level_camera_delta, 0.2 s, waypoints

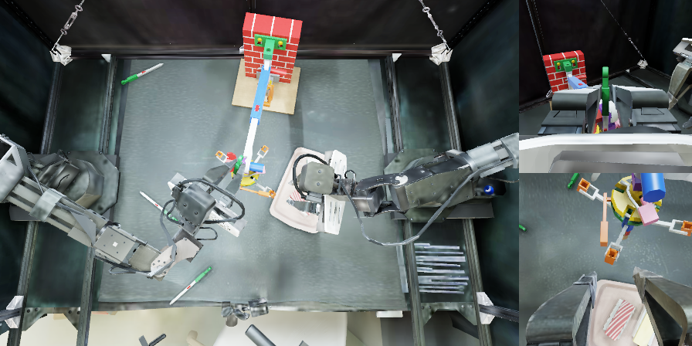R 76 632 110, -72 69 13, 17 -1 99, 29. L -35 565 149, 56 15 81, 82 0 -57, 7. Camera 877, 1 97 23, 100 -1 0

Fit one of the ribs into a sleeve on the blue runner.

R482510501498501499501 L500500500500500500493
